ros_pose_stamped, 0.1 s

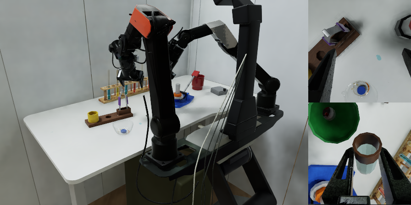R 324 102 157, 33 35 -88, 74 49 47, 27. L 337 230 171, 39 -42 -82, -74 -67 -2, 77. Camera -496 756 501, 73 -57 -39, -61 -79 0
right_pose: {position: {x: 0.3237, y: 0.1025, z: 0.1572}, orientation: {x: 0.446, y: 0.860, z: 0.239, w: 0.066}}
right_gripper: {position: 0.0274}
left_pose: {position: {x: 0.3368, y: 0.2304, z: 0.1713}, orientation: {x: 0.870, y: -0.391, z: 0.277, w: 0.114}}
left_gripper: {position: 0.0768}

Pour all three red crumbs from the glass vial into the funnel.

right_pose: {position: {x: 0.3400, y: 0.1008, z: 0.1560}, orientation: {x: 0.504, y: 0.819, z: 0.274, w: 0.026}}
right_gripper: {position: 0.0157}
left_pose: {position: {x: 0.3368, y: 0.2305, z: 0.1714}, orientation: {x: 0.871, y: -0.390, z: 0.277, w: 0.114}}
left_gripper: {position: 0.0776}
